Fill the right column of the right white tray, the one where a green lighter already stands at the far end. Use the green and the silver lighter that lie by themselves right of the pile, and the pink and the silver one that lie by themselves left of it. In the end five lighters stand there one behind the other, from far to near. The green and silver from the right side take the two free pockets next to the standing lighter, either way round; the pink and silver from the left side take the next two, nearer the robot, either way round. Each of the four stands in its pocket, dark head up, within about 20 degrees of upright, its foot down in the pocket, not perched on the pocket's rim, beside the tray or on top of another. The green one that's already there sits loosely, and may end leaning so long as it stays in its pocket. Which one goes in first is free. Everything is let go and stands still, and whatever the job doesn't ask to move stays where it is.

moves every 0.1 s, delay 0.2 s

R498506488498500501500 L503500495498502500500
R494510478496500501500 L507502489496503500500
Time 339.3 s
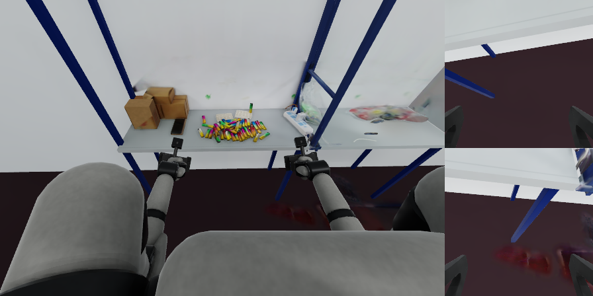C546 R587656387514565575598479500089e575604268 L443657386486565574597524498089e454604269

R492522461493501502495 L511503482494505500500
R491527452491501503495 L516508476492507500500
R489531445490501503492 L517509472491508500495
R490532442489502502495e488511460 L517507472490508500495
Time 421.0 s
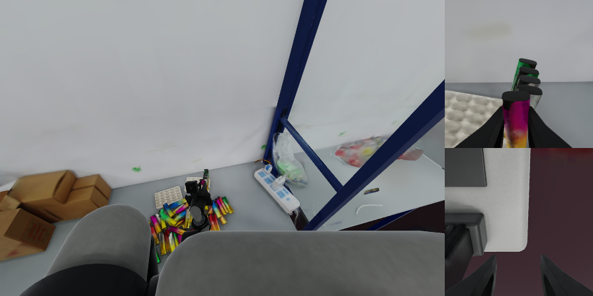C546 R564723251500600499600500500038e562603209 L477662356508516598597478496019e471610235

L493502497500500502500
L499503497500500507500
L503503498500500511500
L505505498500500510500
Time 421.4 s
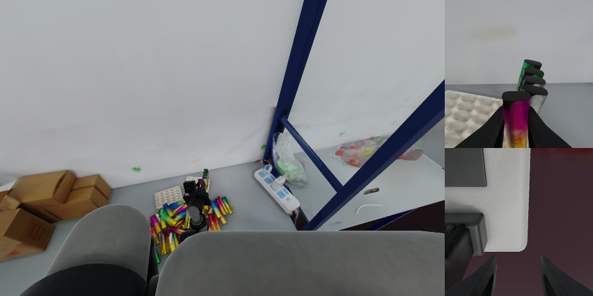C546 R564723251500600499600500500038e562603209 L475661356508515599598481495019e470610235

L507504499500500508500
L507504499500500507500
L508504499499500507500
L508504499499500507500
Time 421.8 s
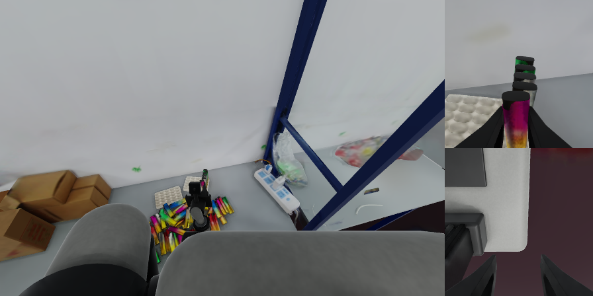C546 R564723251500600499600500500038e562603209 L477662355506515599600494495019e471610236

L505503500500500504500
L502503500e507501500
L500503499e507501499
L500502500
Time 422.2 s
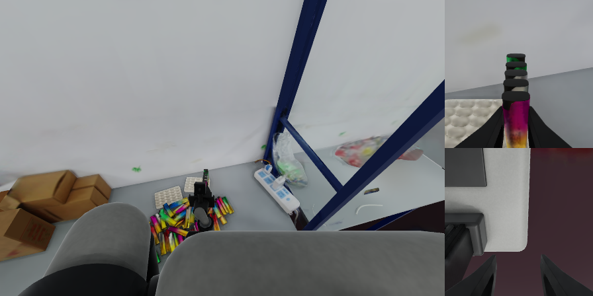C546 R564723251500600499600500500038e562603209 L479663356505515599600500495019e472611236

L500503498
L500502498
L500502499
L500502499
hold
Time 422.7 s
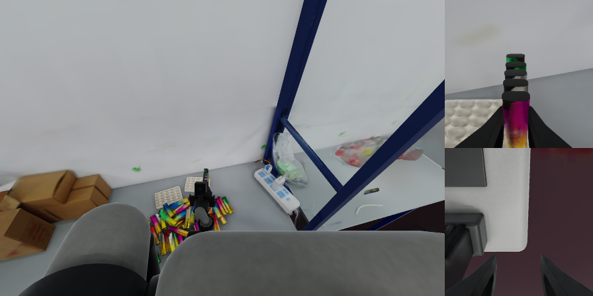C546 R564723251500600499600500500038e562603209 L479663356505515599600500495019e473611237

hold
L500501499499500500515
L500501499499500500515
L500501500500500500511
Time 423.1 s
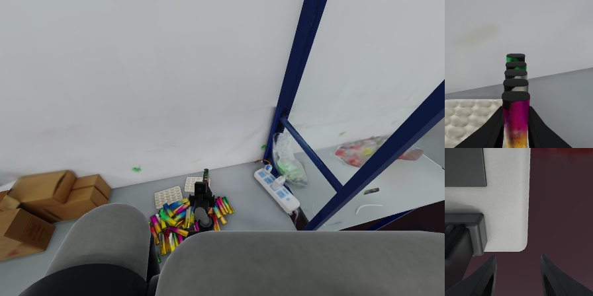C546 R564723251500600499600500500038e562603209 L479663356505516599600500495023e473611236

hold
hold
hold
hold
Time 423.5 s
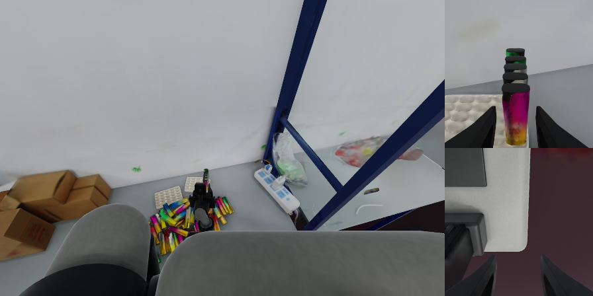C546 R564723251500600499600500500038e562603209 L479664355505517599600500495033e473611235

L500497493
L499495486
L497490480499500500500
L495489476497500500500
L490484477495500500500e495493466
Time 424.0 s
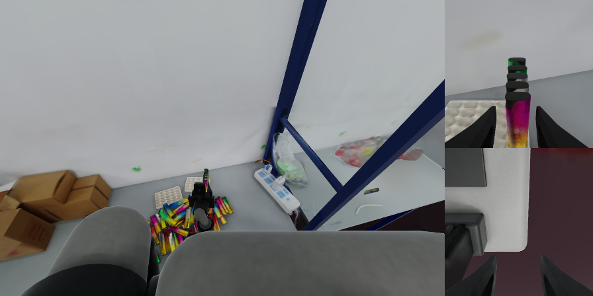C546 R564723251500600499600500500038e562603209 L478660352504515599600501496033e472610231

L487482478493500500500e492491466
L486486482494500500500
L490492486495501500500
L496500492497501500500
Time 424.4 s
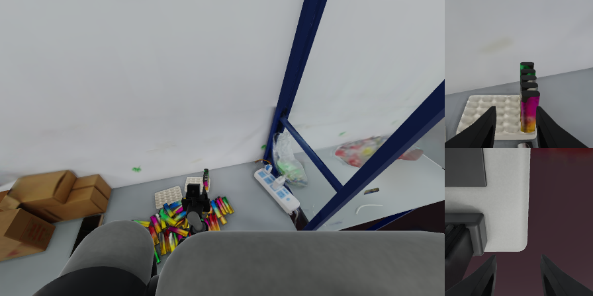C546 R564723251500600499600500500038e562603209 L474651345504520598600501496033e470608220

L499502496
L501503498
L501502499
hold
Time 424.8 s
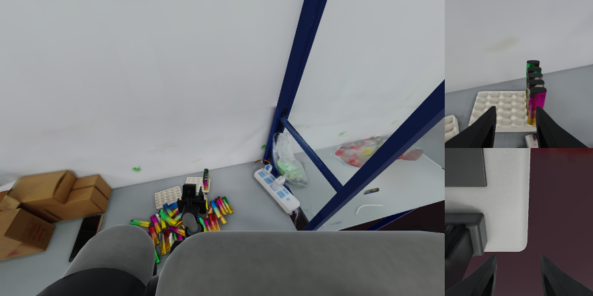C546 R564723251500600499600500500038e562603209 L472651343504523597600501495033e469607217

L501501499
L501502499
hold
hold
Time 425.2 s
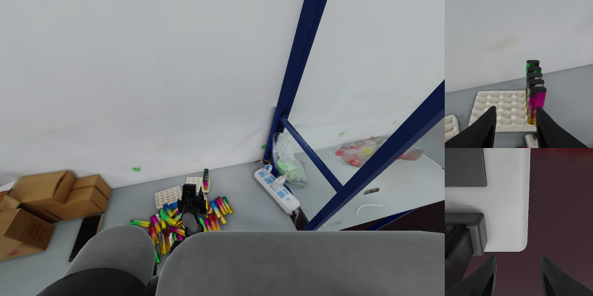C546 R564723251500600499600500500038e562603209 L472651343505523597600501495033e468606217

hold
hold
hold
hold
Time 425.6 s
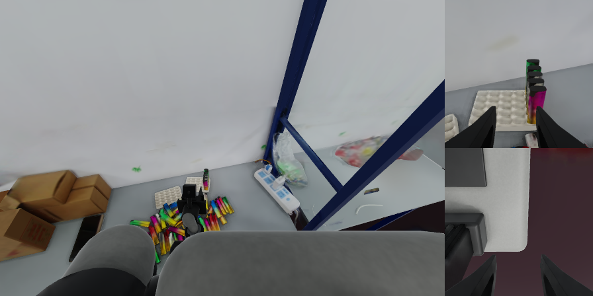C546 R564723251500600499600500500038e562603209 L472651343505523597600501495033e468606217

hold
hold
hold
hold
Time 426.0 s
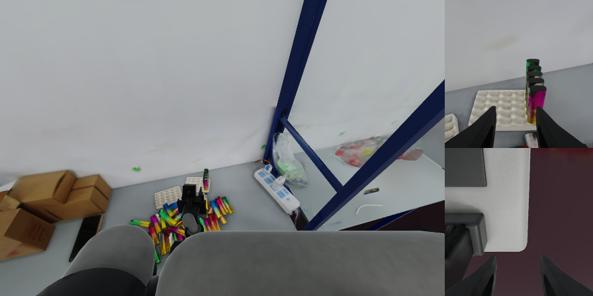C546 R564723251500600499600500500038e562603209 L472651343505523597600501495033e468606217

done
